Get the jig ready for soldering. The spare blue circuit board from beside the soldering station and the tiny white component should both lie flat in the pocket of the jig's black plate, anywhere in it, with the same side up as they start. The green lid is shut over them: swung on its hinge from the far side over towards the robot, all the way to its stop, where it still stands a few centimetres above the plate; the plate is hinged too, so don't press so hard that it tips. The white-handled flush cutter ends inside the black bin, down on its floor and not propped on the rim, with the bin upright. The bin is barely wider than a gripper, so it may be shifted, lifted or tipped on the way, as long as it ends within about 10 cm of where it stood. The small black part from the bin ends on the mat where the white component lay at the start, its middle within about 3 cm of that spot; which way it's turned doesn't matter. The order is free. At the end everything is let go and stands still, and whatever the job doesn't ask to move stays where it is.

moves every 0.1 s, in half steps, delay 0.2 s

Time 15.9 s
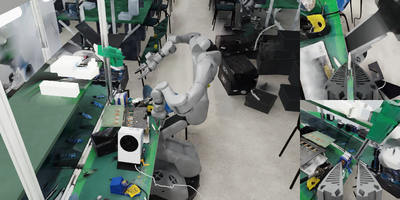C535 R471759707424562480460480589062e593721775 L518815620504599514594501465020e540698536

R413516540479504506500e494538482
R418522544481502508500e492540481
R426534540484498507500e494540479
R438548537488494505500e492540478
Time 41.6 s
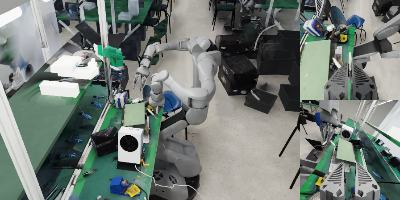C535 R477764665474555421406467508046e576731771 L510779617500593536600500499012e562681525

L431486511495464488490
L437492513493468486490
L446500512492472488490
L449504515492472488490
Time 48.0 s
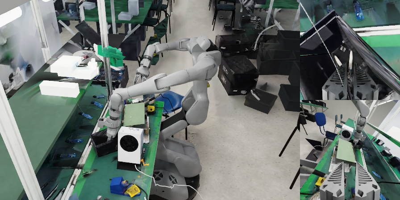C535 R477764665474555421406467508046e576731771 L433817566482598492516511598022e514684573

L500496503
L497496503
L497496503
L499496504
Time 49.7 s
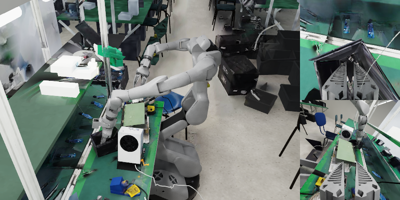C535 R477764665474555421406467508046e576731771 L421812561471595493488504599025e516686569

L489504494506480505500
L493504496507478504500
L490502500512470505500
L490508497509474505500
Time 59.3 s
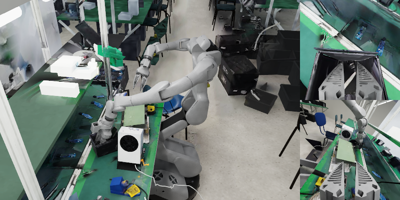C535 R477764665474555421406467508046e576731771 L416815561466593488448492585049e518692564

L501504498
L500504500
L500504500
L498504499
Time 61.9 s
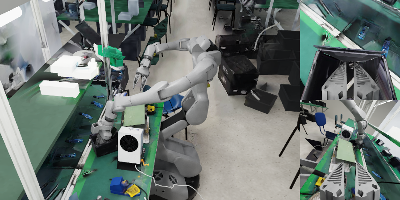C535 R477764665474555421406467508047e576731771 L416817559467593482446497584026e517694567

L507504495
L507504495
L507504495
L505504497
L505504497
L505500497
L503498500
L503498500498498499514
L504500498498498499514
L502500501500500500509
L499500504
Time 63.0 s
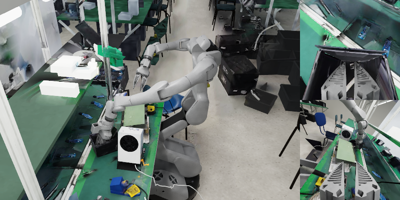C535 R477764665474555421406467508047e576731771 L417817558468593481446498584033e516694567

L500502503
hold
L500504500
L500504497
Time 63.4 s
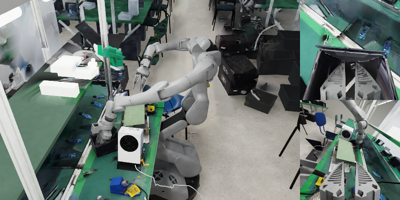C535 R477764665474555421406467508047e576731771 L417817558468593481446498584037e517694567

hold
hold
hold
hold
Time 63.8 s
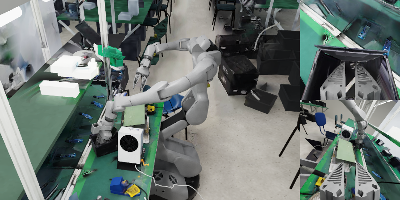C535 R477764665474555421406467508047e576731771 L417817559468593482446498584038e516694568

L501500498500500500462
L501500498500500500462
L500500500500498500480
L498500499500498500486
L498500499500500500486
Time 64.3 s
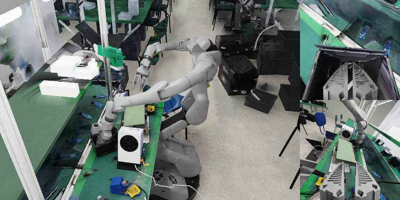C535 R477764665474555421406467508047e576731771 L417818558468593481446498584015e516694567

L500500500500500500486
hold
hold
hold
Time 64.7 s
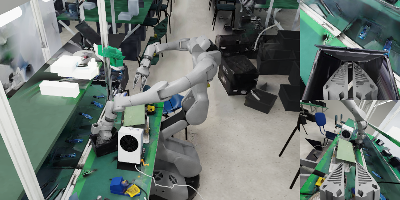C535 R477764665474555421406467508047e576731771 L417818558468593481446498584015e517694567

hold
L512472507
L523442513
L526414516499494504490
L527406517498492506490
L529414521495490509490
L531422523494488511490
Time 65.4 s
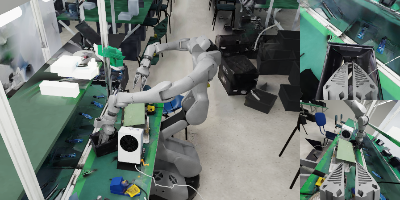C535 R477764665474555421406467508047e576731771 L422807562468593480445499583015e521688557

L542440521495490512490e518424484
L540438517496494515490
L521444515497498513490
L536462509497500510490e520452488
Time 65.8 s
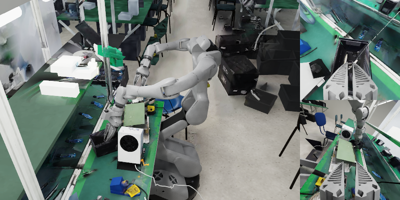C535 R477764665474555421406467508047e576731771 L433797567465590474440500580015e526678551

L553468508497500510490e525452485
L547462515500502510490
L547464512500504510490
L559474507498504509490e527464486
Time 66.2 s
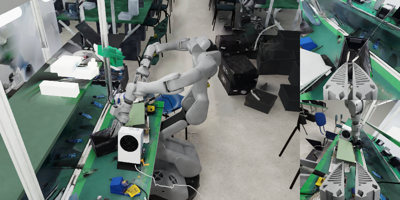C535 R477764665474555421406467508047e576731771 L443792569460587472440498580015e530669547

L562472510497504510490e524460493
L527468512500502510490
L532476508500502510490
L554484503498504509490e515478494
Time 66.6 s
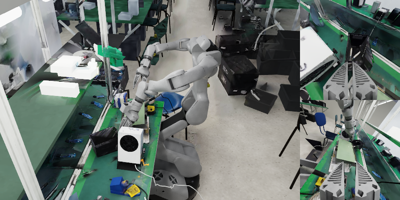C535 R477764665474555421406467508047e576731771 L456789570455585472442497582015e535663544

L567484506498504509490e513472500
L531476510500504510490
L535490505499504507490
L553504495498504506490e491492514
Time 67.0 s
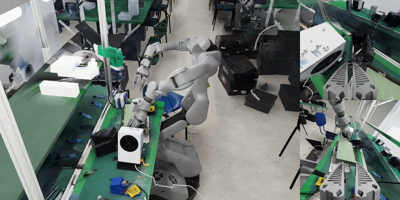C535 R477764665474555421406467508047e576731771 L467787571450582472445495583015e537660544

L566510495498502506490e478492526
L530494504498502509490
L524518493
L532546477497500500490
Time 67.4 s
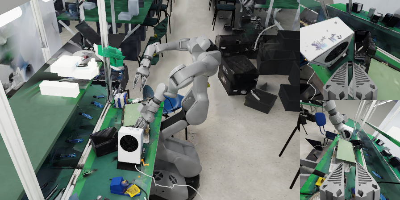C535 R477764665474555421406467508047e576731771 L478788570447580472447494584015e536660546

L537556474497498500490e456538534
L521536484e461518538
L508538484498498499490
L506554474
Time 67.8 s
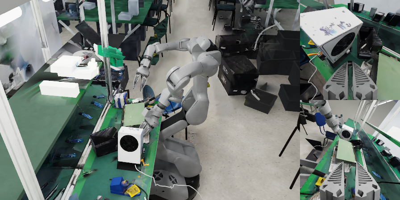C535 R477764665474555421406467508047e576731771 L484796566446579470446495584015e530665549

L510562469497496497490
L507542479e486534507
L503534487
L500532487500498500490
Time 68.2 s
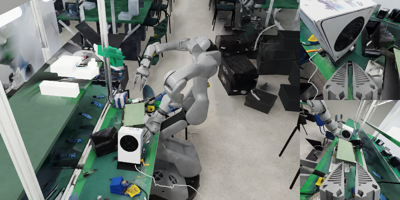C535 R477764665474555421406467508047e576731771 L486806562448579468445497583015e527672551

L504532485
L500526490
L501520493
L498516496500498500490
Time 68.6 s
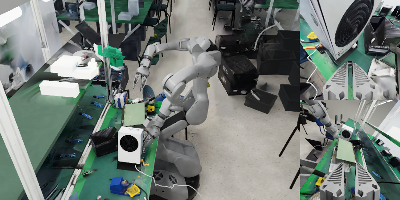C535 R477764665474555421406467508047e576731771 L486812560448579468444497583015e526678552

L496512499
L498512496
L498508496
L497508497
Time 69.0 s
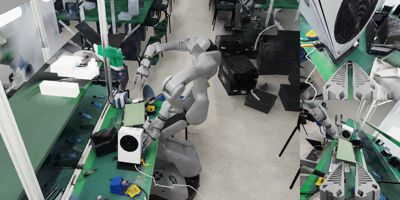C535 R477764665474555421406467508047e576731771 L487815559449579467444497583015e525681552

L496510499
L498508499
L498504499
L496500499
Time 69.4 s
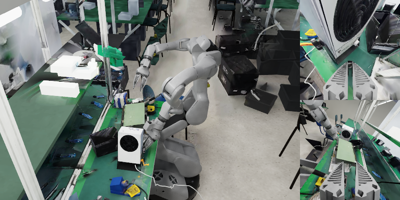C535 R477764665474555421406467508047e576731771 L487817559449579467444498582015e525682552

L496498499
L494498501
L494498501
L496498499
hold
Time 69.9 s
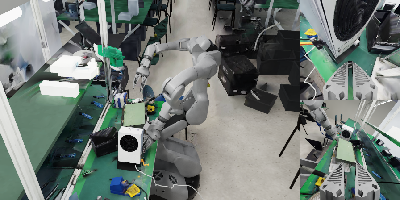C535 R477764665474555421406467508047e576731771 L487818559449579467443498582015e525683552

hold
L498500499500500500518
L500500500500500500518
L500500500498500499516
hold
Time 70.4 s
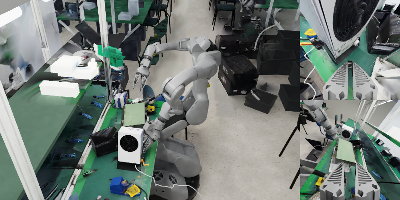C535 R477764665474555421406467508047e576731771 L486818559449579467443497582022e525683552

hold
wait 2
L507464504500498497500
L512428507
L510426519504494493509
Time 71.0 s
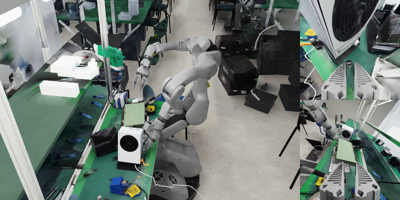C535 R477764665474555421406467508047e576731771 L487816559449580467443498582030e525681552

L510440526507490488509
L492452519509494489506
L481458508510500490500e549422478
L475456508515496491500e556422479
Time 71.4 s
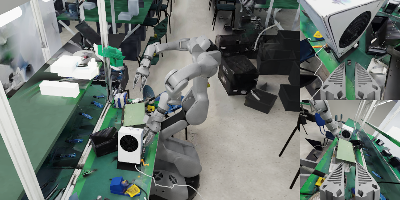C535 R477764665474555421406467508047e576731771 L490805562457584466439501579037e530667549

L473450511516492490500
L477466509509496495500
L486484504
hold
